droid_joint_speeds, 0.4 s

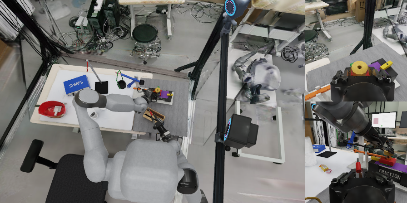R joints -91 67 12 127 6 -15 -9, 387 -8 158, 79 57 -24, 59 -81 0, 14. L joints -40 -66 100 -102 -120 -8 -35, 603 -34 154, 70 -37 -62, -47 -88 0, 45. Camera 62 -32 1294, 36 2 -93, 10 -99 1

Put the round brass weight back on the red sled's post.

[0.00, 0.00, 0.00, 0.00, 0.00, 0.00, 0.00, 1.00, 0.06, -0.02, 0.02, 0.04, 0.03, -0.04, 0.01, 1.00]
